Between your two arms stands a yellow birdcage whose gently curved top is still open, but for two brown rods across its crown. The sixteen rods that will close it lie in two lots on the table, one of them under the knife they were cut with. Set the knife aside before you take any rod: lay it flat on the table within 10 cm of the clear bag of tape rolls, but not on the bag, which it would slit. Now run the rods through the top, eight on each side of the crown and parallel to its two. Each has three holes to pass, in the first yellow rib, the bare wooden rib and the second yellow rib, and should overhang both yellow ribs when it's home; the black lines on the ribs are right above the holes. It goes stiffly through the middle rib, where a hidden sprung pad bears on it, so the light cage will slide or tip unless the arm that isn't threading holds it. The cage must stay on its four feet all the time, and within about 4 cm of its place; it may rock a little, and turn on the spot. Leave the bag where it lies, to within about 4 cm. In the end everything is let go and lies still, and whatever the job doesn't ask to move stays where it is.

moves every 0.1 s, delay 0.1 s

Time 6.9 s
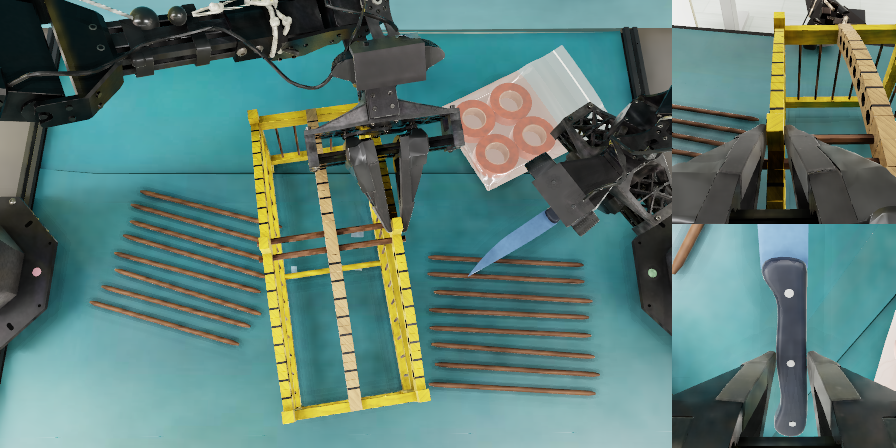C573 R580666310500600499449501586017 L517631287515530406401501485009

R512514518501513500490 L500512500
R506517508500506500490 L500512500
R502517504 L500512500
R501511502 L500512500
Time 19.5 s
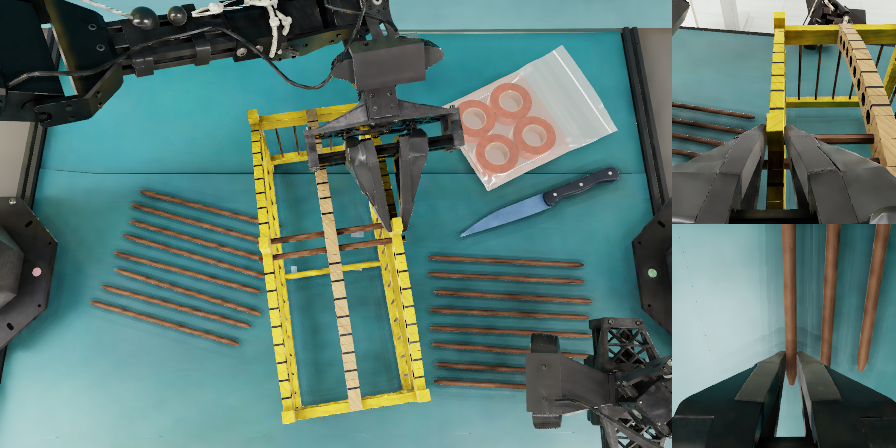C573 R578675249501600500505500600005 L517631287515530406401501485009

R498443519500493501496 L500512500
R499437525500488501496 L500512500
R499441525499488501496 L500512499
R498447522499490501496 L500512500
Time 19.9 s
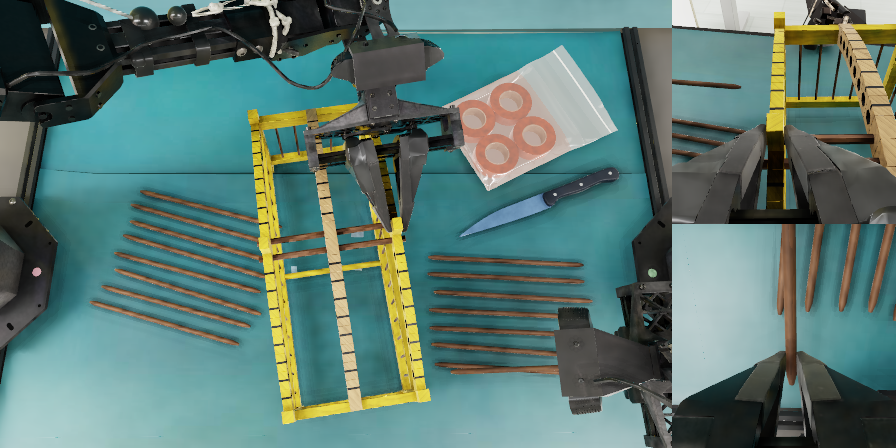C573 R580656257502600500494500600005 L517631287515530406401501485009

R489462512500494501496 L500512499
R480473504500496501496 L500512500
R477484498 L500512500
R478491496 L500512500
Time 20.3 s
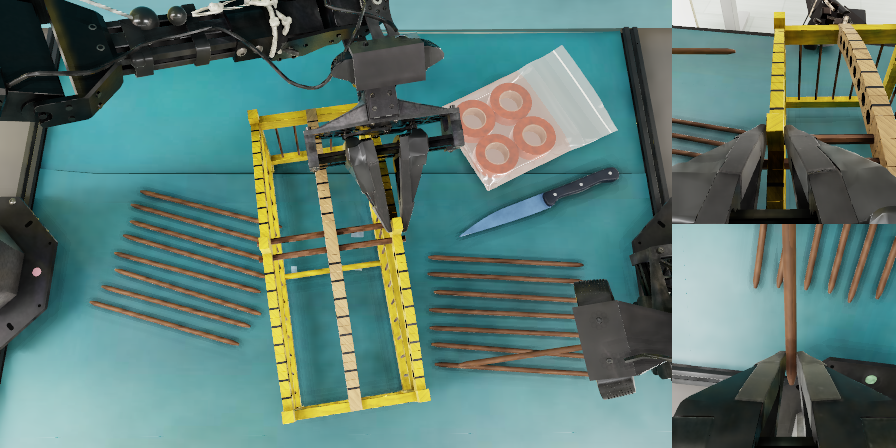C573 R578645261501600500486500599005 L517631287515530406401501485009

R484495496 L500512500
R489496497 L500511500
R492496498 L500512500
R492496498 L500511500
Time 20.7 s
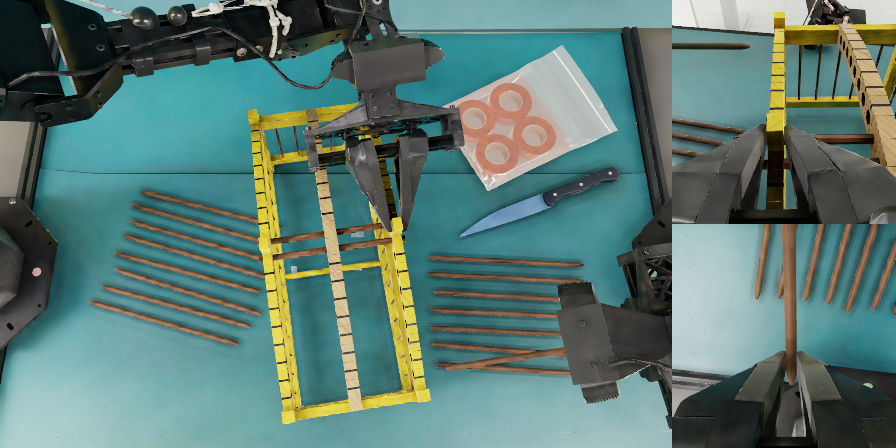C573 R575644261502600500485500599005 L517631287515530406401501485009

R492496498 L500512500
R493496498 L500512500
R495498499 L500513500
R496498499 L500512500
R498499499 L500512500
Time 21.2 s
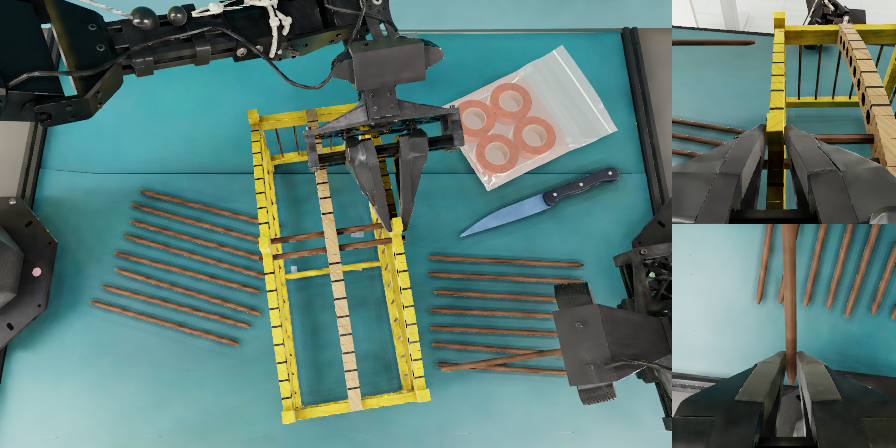C573 R573643261501600500485500599005 L517631287515530406401501485009

L500512500
L500512500
L499511500
L500512500
R498501500 L500512500
R497501500 L500512500
R494500499 L500512500
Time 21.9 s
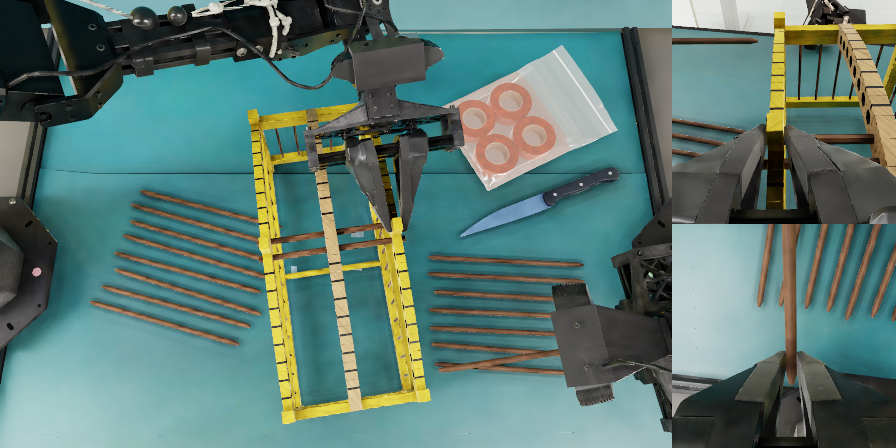C573 R573643260501600500485500599005 L517631287515530406401501485009

R493500499 L500512500
R493500499 L500512500
R493500500 L500512499
R493500500 L500512500
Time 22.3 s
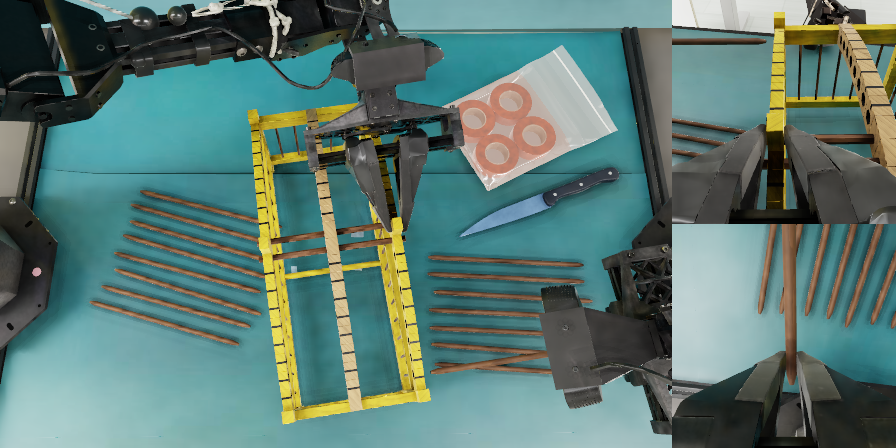C573 R570643260501600500485500599005 L517631287515530406401501485009

R493500500 L500512500
R493499499 L500513500
R493499499 L500513500
R494500499 L500512500
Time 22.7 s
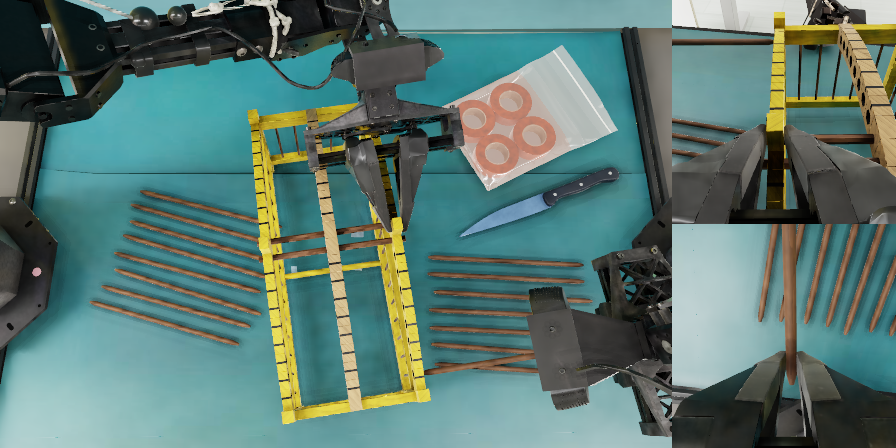C573 R568643260501600500485500599005 L517631287515530406401501485009

R494500500 L500512500
R496499500 L500512500
L499512500
L500512501
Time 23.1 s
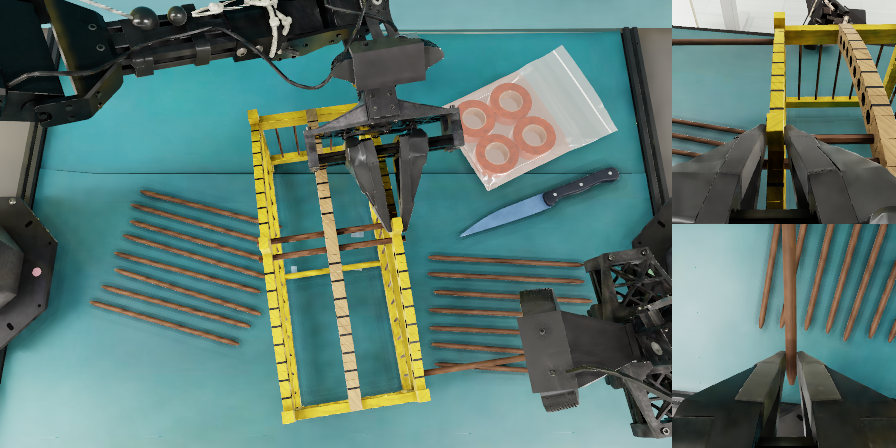C573 R566643259501600500485500599005 L517631287515530406401501485009

L500512500
L500512500
L500512500
L500512500
L500512500
L499512501
L500512500
L500512499
L500512500
L500513500
R494500499 L500512500
R486500498 L499511500
R480501497 L499512500
R476501495499500501496 L500512500
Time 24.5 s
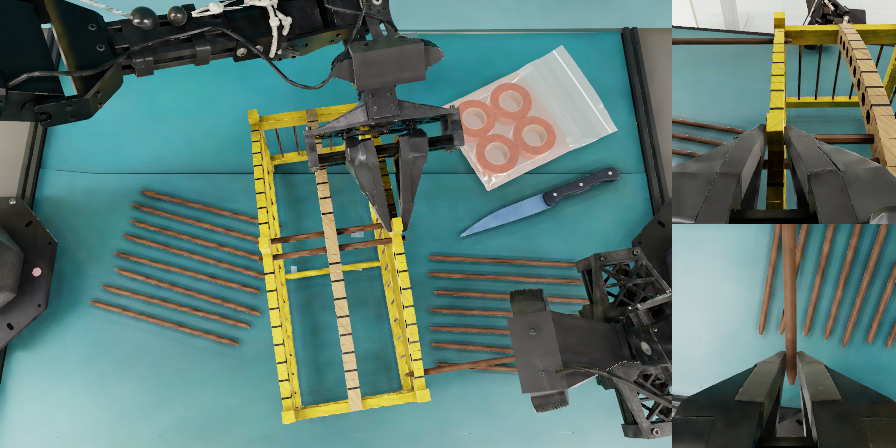C573 R564643259501600500485500599005 L517631287515530406401501485009

R475501495 L500512500
R475500496 L499512500
R480500497 L500512500
R486500497 L500512500
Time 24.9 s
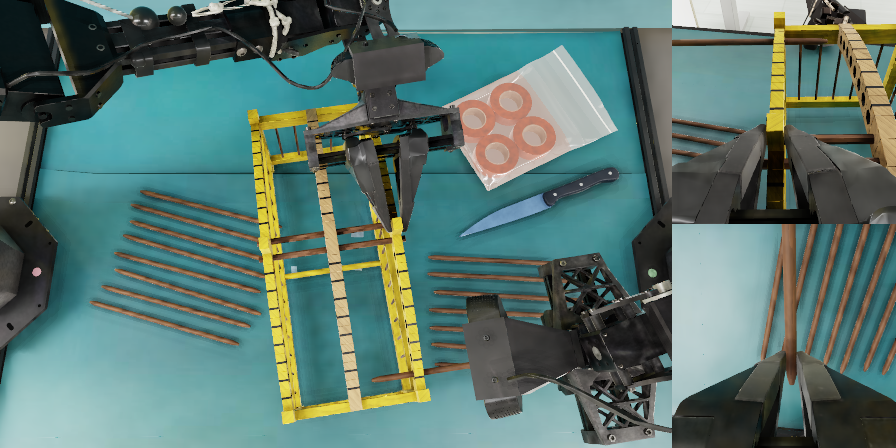C573 R555643258501600500485500599005 L517631287515530406401501485009

R489500498 L500511500
R490501498 L500512500
R491500499 L499512500
R492500499 L500512500
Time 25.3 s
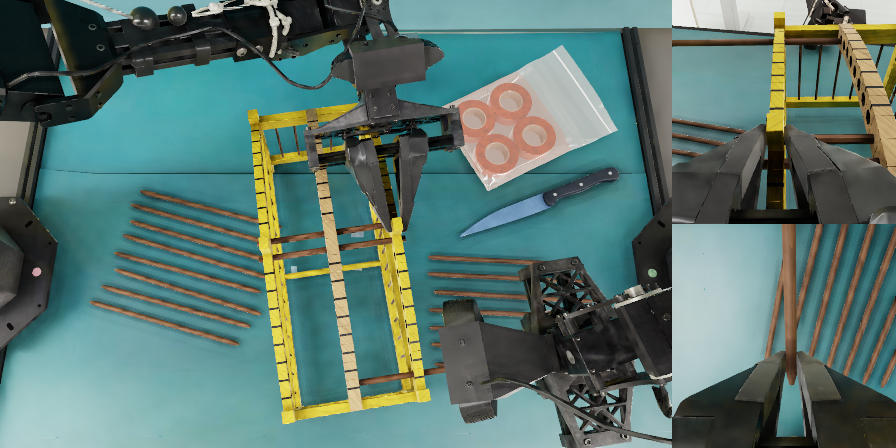C573 R551643257501600500485500599005 L517631287515530406401501485009

R495500499 L500512500
R498499499 L500513500
L500512500
L500512500
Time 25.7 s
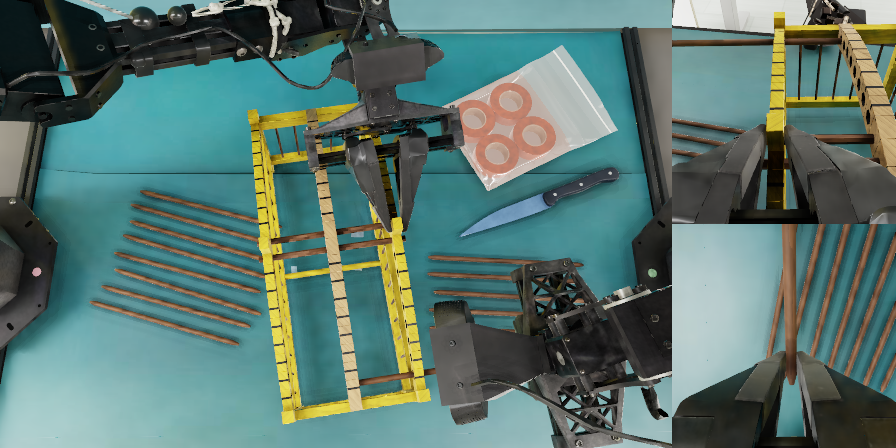C573 R550644257501600500485500599005 L517631287515530406401501485009

L500512500
L500513500
L500512500
L500512500
L500511500
L500512500
L500512500
L500512500
L499512500
L500512500
L500512500
L499511500
L500513500
R493500499 L500512500
R486499498 L500512501
R480501498 L500512500
R477501498 L500512500
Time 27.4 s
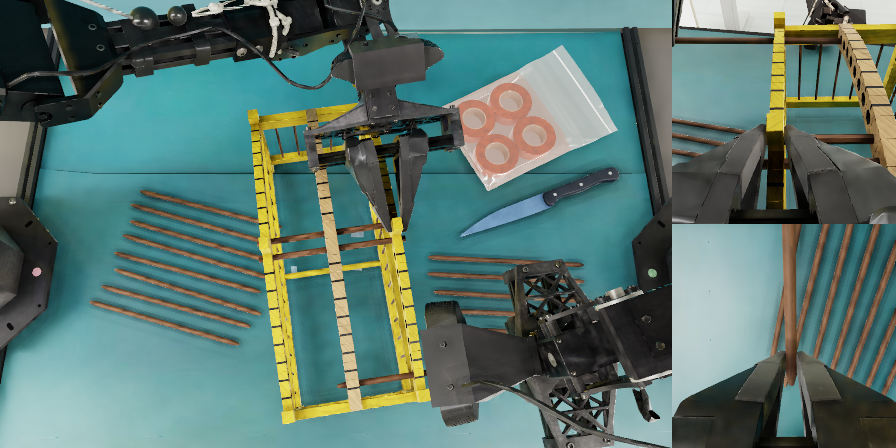C573 R546643256499600499486501599005 L517631287515530406401501485009

R476503497 L500512500
R477502497 L500512500
R482502498 L499512500
R488502499 L500512500
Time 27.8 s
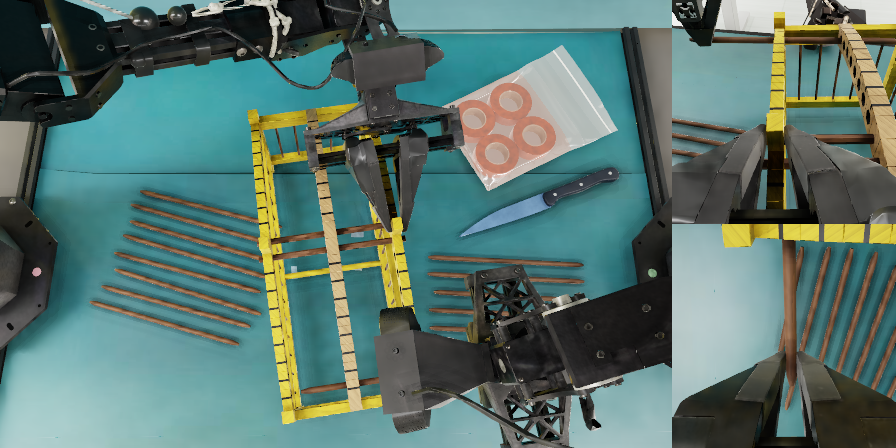C573 R538643255499600499486501599005 L517631287515530406401501485009

R491502499 L500512500
R492503500 L500512500
R494502500 L500513500
R495502501 L500512500
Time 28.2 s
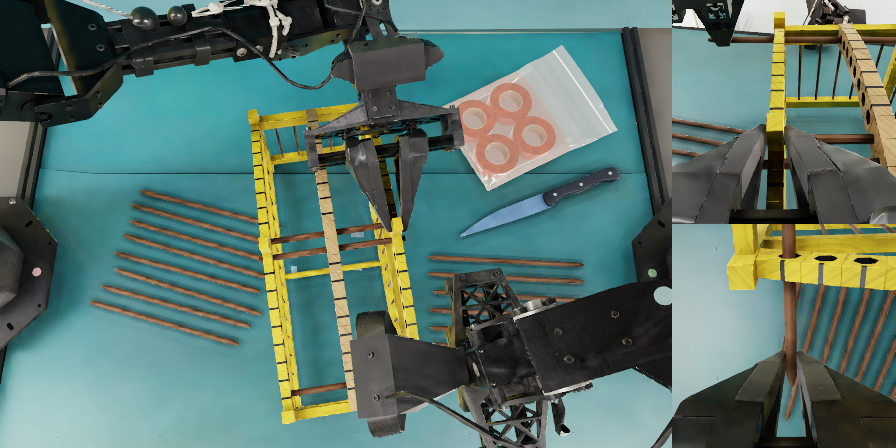C573 R534643254499600499486501599005 L517631287515530406401501485009

R497501501 L500512500
L500512500
L500512500
R502501501 L500512500
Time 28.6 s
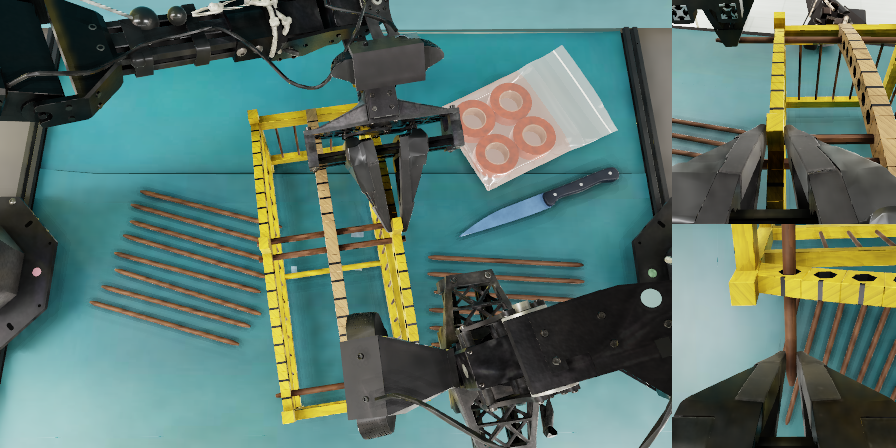C573 R532643254500600499485501599005 L517631287515530406401501485009

L499512500
R502501501 L500512500
L500512500
R502502501 L500512500
L500512500
R502502500 L500512500
L500512500
L500513500
L499512500
L500512500
R495501500501499499496 L500512500
R489501499 L500512500
R485500498 L499512500
R482499498 L500512500
R486499499 L500512500
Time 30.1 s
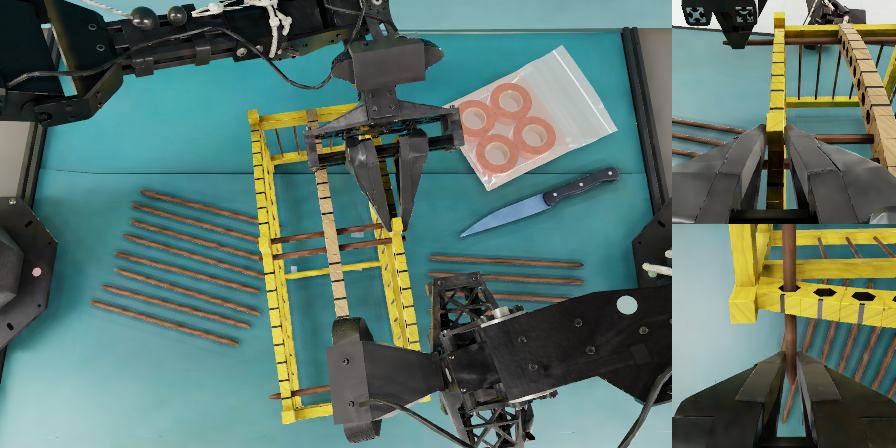C573 R530644254502600501485500599004 L517631287515530406401501485009

R491499499 L500512500
R494499500499500502514 L499512500
R495499500499500502507 L500512500
R495498500 L500512500
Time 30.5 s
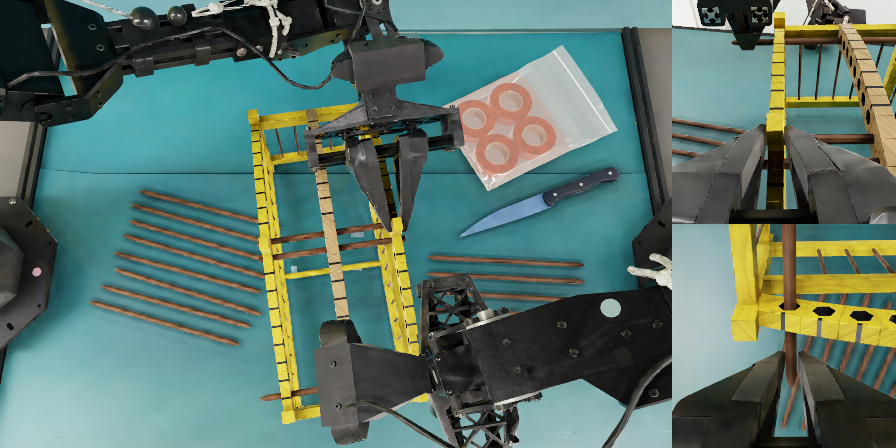C573 R528644254502600501484500599010 L517631287515530406401501485009

R496498499 L500512499
R497498499 L500512500
R497498499 L500511500
R499499499 L499512500
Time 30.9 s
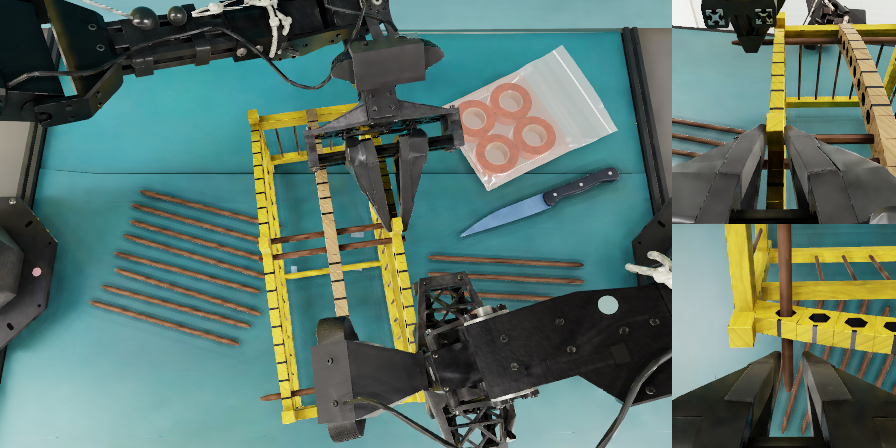C573 R527644254501600500485500599011 L517631287515530406401501485009

L500512500
L500512500
R506495500 L500512500
R513490502 L500512500
R534492504 L500512499
R553495506 L500512500
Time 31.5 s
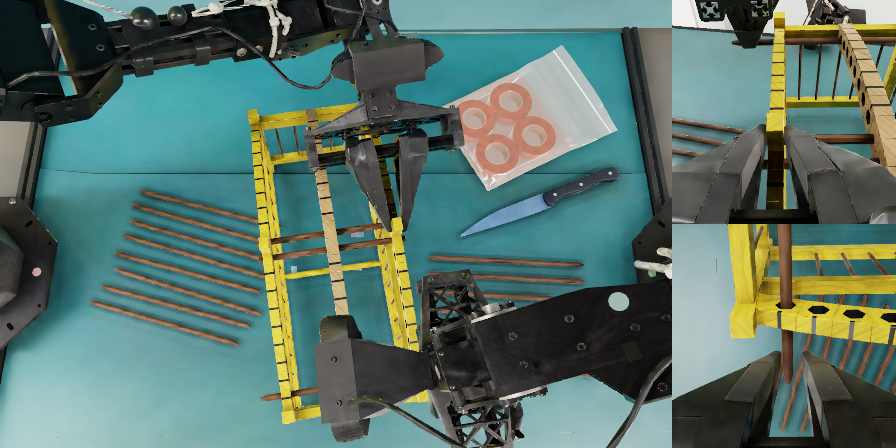C573 R529642255500600500485500599011 L517631287515530406401501485009

R565511504500504500500 L499512500
R570525498500507500500 L500512500
R571536495499509500500 L500512501
R570540495499510500500 L500511500
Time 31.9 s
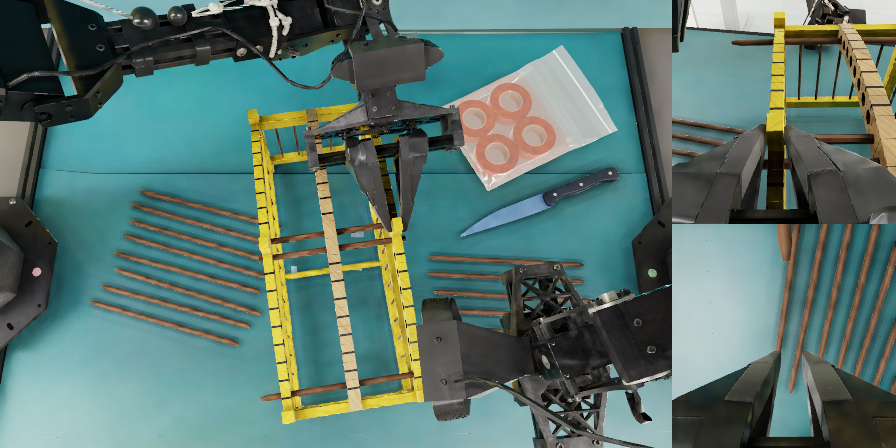C573 R549645256499600499491501600011 L517631287515530406401501485009

R567543496500510500505 L500512500
R563543497500509500505 L500511500
R550542499500506499500 L500512500
R537540500501504498500 L499511500
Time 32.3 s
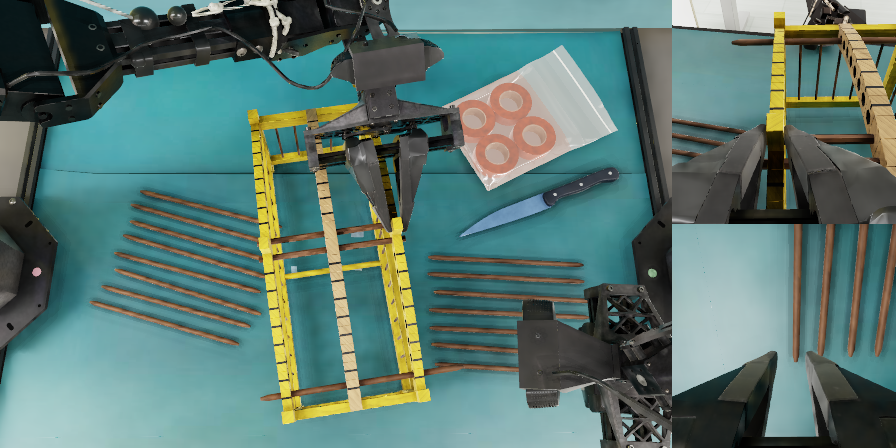C573 R570658254496600497505503600015 L517631287515530406401501485009

R524539502501502498500 L500512500
R518540503502500497500 L500512500
R513534503502500497500 L500513500
R511527503502500497500 L500512500
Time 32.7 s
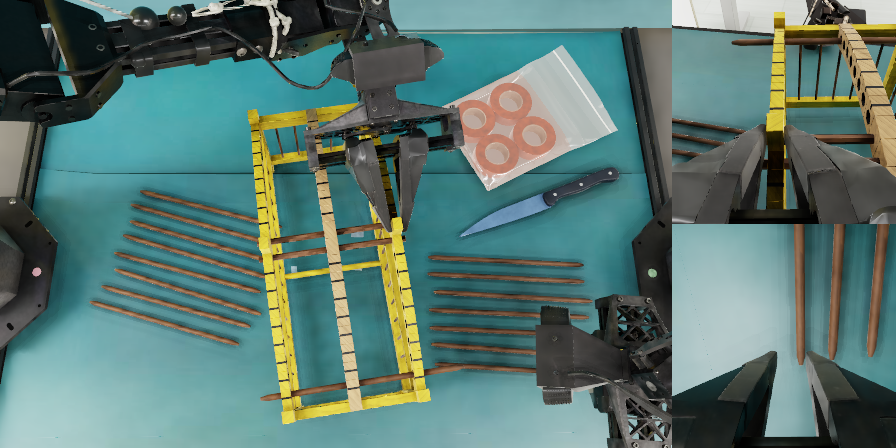C573 R575670253495600497507504600015 L517631287515530406401501485009

R510518504502500498500 L500512500
R510511505502500497500 L500512500
R510507504502499497500 L500511500
R509507504502499497500 L500512500
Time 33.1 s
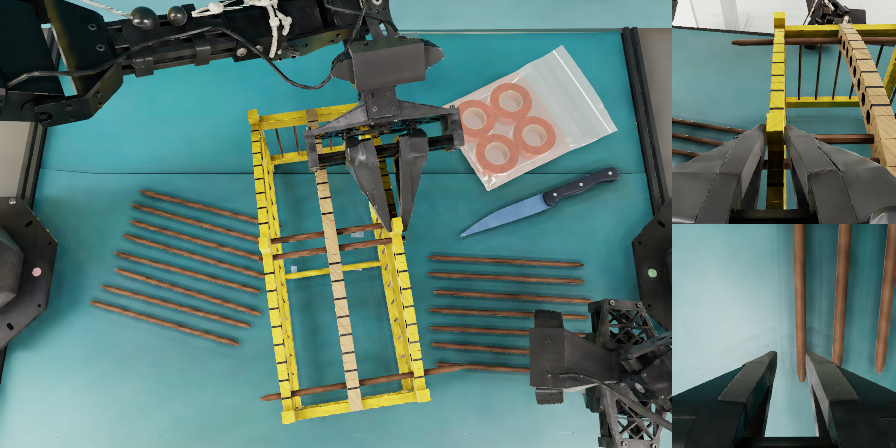C573 R576674253495600497508504600015 L517631287515530406401501485009

R510507505502499497500 L500512500
R509506505502499497500 L500512500
R507504503 L500512499
R505503502 L500512500
